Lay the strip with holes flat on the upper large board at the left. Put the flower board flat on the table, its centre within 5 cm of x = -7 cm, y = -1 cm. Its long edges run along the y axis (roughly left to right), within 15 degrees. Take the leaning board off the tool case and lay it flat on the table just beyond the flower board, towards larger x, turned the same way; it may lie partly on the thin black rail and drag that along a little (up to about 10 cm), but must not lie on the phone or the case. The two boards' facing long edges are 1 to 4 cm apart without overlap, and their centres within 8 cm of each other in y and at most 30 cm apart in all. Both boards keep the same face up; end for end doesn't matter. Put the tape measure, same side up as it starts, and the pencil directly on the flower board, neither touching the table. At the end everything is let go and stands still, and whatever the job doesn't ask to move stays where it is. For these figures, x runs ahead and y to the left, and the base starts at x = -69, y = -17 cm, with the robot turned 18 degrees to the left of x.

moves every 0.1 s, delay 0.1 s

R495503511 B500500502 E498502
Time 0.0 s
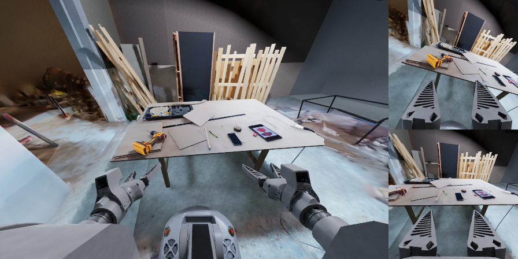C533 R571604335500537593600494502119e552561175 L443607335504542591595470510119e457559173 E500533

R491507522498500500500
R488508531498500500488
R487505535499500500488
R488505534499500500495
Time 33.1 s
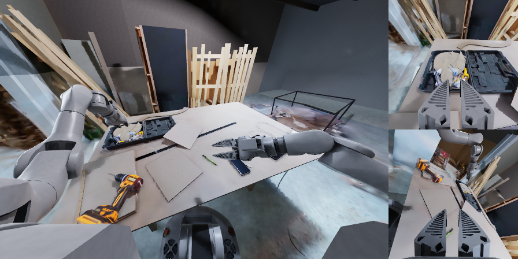C533 R523595346420545539500434575039e625569236 L368603422475576560593501537033e398554292 E500533

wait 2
R508505508498503500500
R516510516495506501500
R522513522492509501510
R524513525492510501510
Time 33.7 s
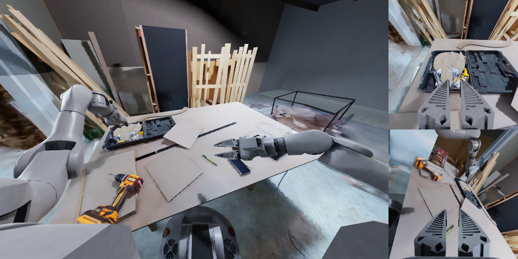C533 R527598349422547541505438578041e625569237 L368603422475576560593501537033e398554292 E500533

R523512524493510501506
R523511525493510502507
R524512526492510502507
R524511526493510501500
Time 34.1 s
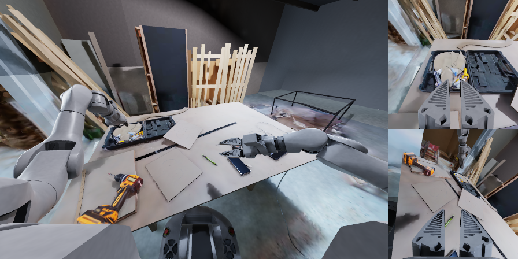C533 R536604358427550546516447583052e626569240 L368603422475576560593501537033e398554292 E500533

R525510527493510501507e497505513
R525512527493510501506e496507514
R523510526493510502500
R523509525493510502507
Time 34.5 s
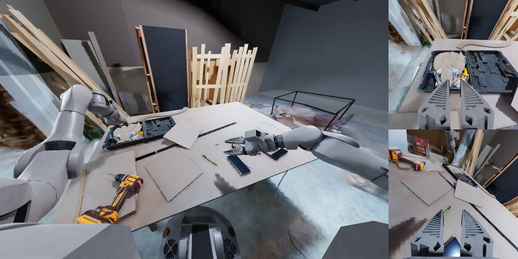C533 R545610368433555550528457585059e625570245 L368603422475576560593501537033e398554292 E500533

R525510527493510502507
R524509527493510501500
R524508527493510501507
R524508527493510502507
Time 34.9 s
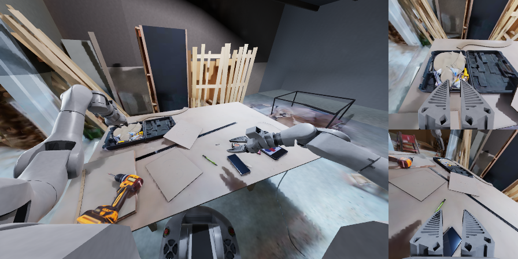C533 R554615377439559552541467585066e624571252 L368603422475576560593501537033e398554292 E500533

R523508526493510502500
R523508526493510502507
R523508527493510502507
R522508527493509502500
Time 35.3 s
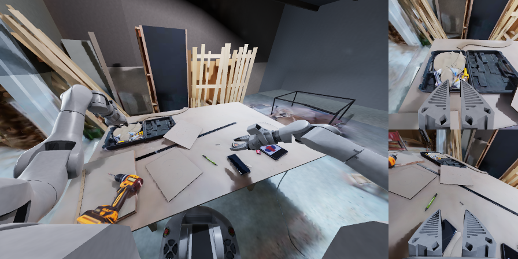C533 R564621387445564554553477582074e622572260 L368603422475576560593501537033e398554292 E500533

R522507527493509502507
R525508529493510501506
R524508527494510501500
R521506526494509501507
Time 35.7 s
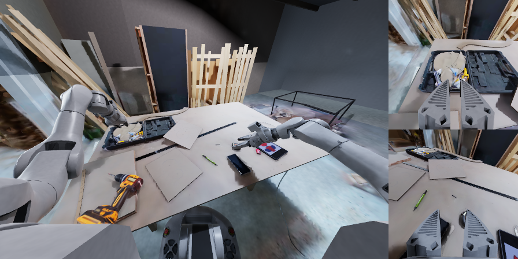C533 R573626396451569553563487576081e618573270 L368603422475576560593501537033e398554292 E500533

R518506522495508501507
R515503520496507501500
R512504514496505501500
R509503511497504501500
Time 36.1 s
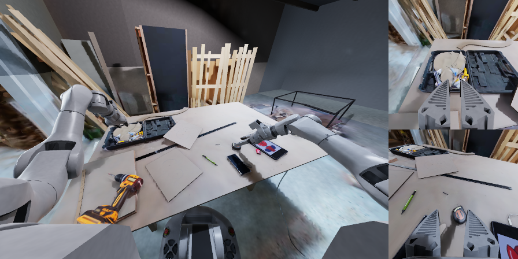C533 R580630404456573553571493570087e614572278 L368603422475576560593501537033e398554292 E500533

R507502510498503500500
R505503507498502500500
R505502506498502500500
R505502505
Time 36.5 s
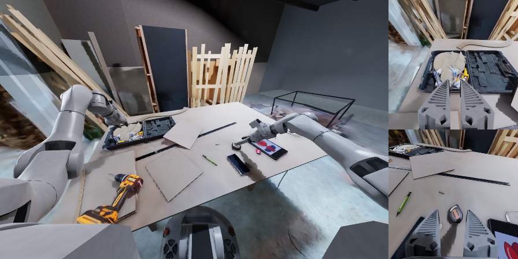C533 R583631407457574552574496567087e611572283 L368603422475576560593501537033e398554292 E500533

R503502505499502500500
R503502505
R504503504499502500500
R504502504
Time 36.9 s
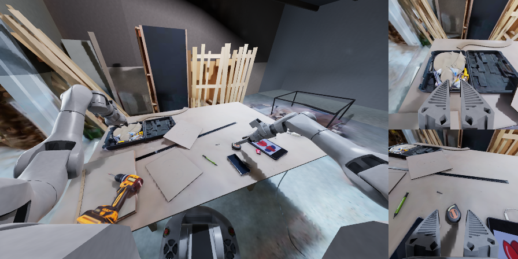C533 R585632409458575552576497565087e610571285 L368603422475576560593501537033e398554292 E500533

R502501503
hold
hold
hold
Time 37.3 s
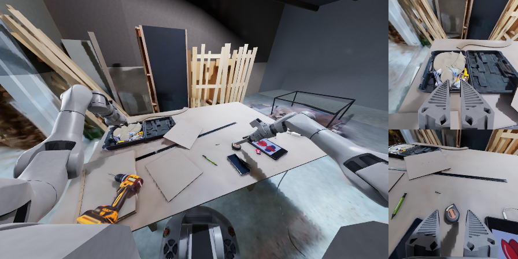C533 R586632410459575552576497564087e610571286 L368603422475576560593501537033e398554292 E500533

hold
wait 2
R498511502
R496521504
R496525504
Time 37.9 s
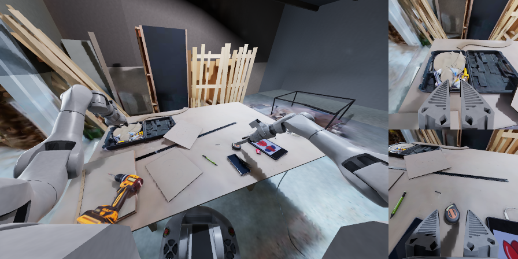C533 R585635410459575552576497565087e609572286 L368603422475576560593501537033e398554292 E500533

R497521504
R498518503
R499514502
R499511502
